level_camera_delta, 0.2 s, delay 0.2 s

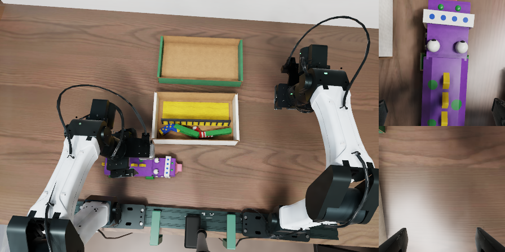R 297 772 332, 0 97 24, 100 0 -4, 56. L -152 820 168, 37 93 -4, 2 -6 -100, 89. Camera 925, 1 95 31, 100 -1 0

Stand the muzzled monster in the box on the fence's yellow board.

R500500500500500500501 L494508491505505495501
